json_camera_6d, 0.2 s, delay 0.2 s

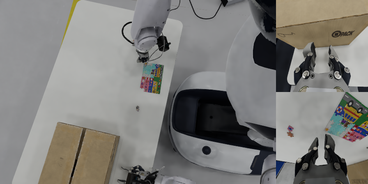R 20 -165 996, -2 21 98, 24 95 -19, 18. L -63 325 801, -90 -11 42, 26 -91 33, 41. Camera 968, 0 -23 -97
{"right": {"position": [0.020, -0.165, 0.996], "rotation": [0.971, -0.227, 0.068, 0.236, 0.952, -0.195], "gripper": 0.018}, "left": {"position": [-0.063, 0.325, 0.801], "rotation": [-0.344, -0.408, -0.846, 0.264, -0.907, 0.330], "gripper": 0.041}}

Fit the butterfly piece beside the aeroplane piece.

{"right": {"position": [0.009, -0.249, 1.022], "rotation": [0.924, 0.375, -0.074, -0.382, 0.904, -0.192], "gripper": 0.019}, "left": {"position": [-0.063, 0.325, 0.801], "rotation": [-0.343, -0.408, -0.846, 0.264, -0.906, 0.330], "gripper": 0.042}}
